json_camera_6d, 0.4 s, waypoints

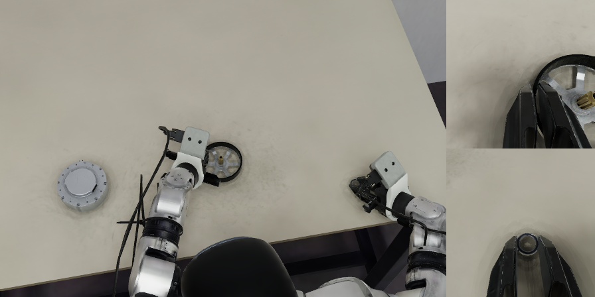R 264 70 1152, -58 -33 75, 76 -56 34, 19. L -40 8 1182, 28 -40 88, 94 29 -17, 6. Camera 1061, 0 -48 -88
{"right": {"position": [0.264, 0.070, 1.152], "rotation": [-0.303, -0.765, -0.568, 0.757, -0.555, 0.345], "gripper": 0.019}, "left": {"position": [-0.040, 0.008, 1.182], "rotation": [0.188, -0.871, -0.453, 0.942, 0.291, -0.169], "gripper": 0.006}}

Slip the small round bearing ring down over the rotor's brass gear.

{"right": {"position": [0.141, 0.036, 1.141], "rotation": [-0.374, -0.653, -0.659, 0.536, -0.732, 0.421], "gripper": 0.007}, "left": {"position": [-0.040, 0.008, 1.182], "rotation": [0.185, -0.874, -0.449, 0.943, 0.287, -0.170], "gripper": 0.000}}
